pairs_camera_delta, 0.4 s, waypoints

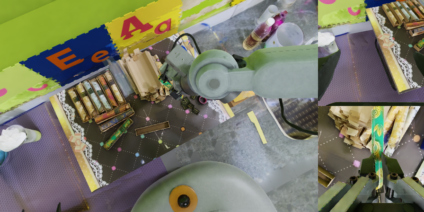R 46 -61 691, -21 0 98, 64 -76 14, 9. L -311 268 539, -18 -69 70, 98 -20 5, 92. Camera 753, 0 -16 -99

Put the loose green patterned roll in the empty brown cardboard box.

R: position x=-52 y=+57 z=-10 rotation rx=+0.7 ry=-5.0 rz=-34.8 grip=-4
